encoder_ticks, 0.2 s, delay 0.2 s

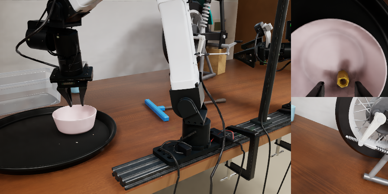R joints 1 1 0 -3 -23 -14, 232 -179 175, 91 40 -8, 41 -89 21, 95. L joints 39 101 72 -57 11 65, 279 431 86, 17 -11 -98, -46 -89 2, 29. Camera -407 649 329, 80 -51 -31, -54 -84 -1
2065,2063,2048,2014,1791,1890,95,2491,3199,2872,1397,2169,2791,29

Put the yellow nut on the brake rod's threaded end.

2065,2063,2048,2014,1791,1890,95,2476,3218,2866,1391,2102,2549,28
